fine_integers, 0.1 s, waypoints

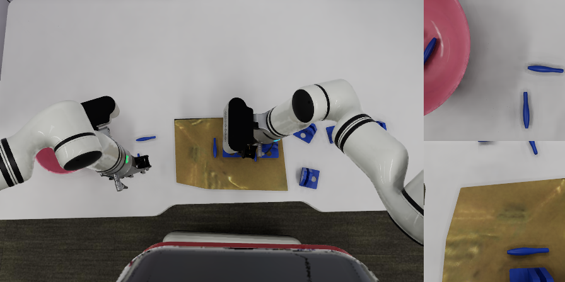R 314 -12 29, 0 36 -93, 100 1 0, 19. L 240 217 79, 0 1 -100, 32 -95 -1, 23. Camera 143 7 861, 21 5 -98, 1 -100 -5
31410,-1200,2884,-20171,-20288,-3706,1903,23998,21749,7939,-30924,-5011,25,2260

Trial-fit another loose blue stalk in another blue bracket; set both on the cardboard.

31445,-1188,2811,-20151,-20269,-3743,3124,23998,21749,7939,-30975,-5003,7,2294
